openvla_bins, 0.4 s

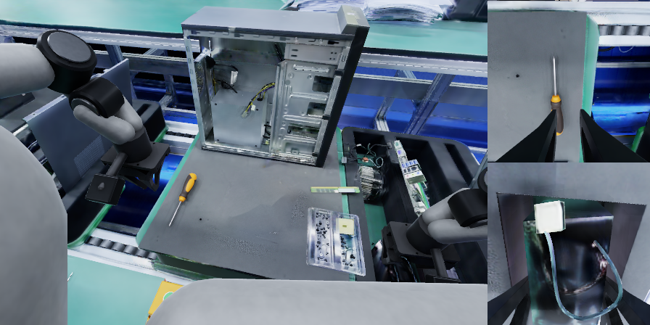R 326 205 502, -1 71 70, -99 -11 10, 58. L -191 45 492, 1 71 70, -98 -15 16, 20. Base. Camera 507, 0 -71 -70

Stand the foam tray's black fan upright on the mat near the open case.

127 115 116 127 128 128 128 128 128 128 128 128 128 58 128 128 128
